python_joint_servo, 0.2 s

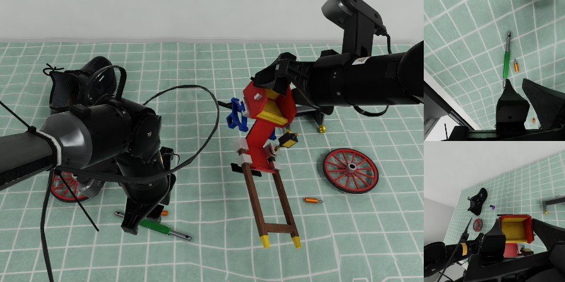R joints 22 88 -74 39 30 -1, 400 -57 232, 58 56 -59, 18 -79 -58, 72. L joints -30 98 -64 -2 55 -100, 281 138 69, 2 -5 -100, 95 -32 4, 26. Camera 12 52 577, 63 -1 -77, -1 -100 1
right.servo_j([0.376, 1.536, -1.286, 0.685, 0.528, -0.021])
right.gripper.move(0.072)
left.servo_j([-0.525, 1.706, -1.117, -0.031, 0.966, -1.745])
left.gripper.move(0.026)

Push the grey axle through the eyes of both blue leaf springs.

right.gripper.move(0.032)
left.servo_j([-0.534, 1.726, -1.127, 0.007, 0.996, -1.755])
left.gripper.move(0.025)
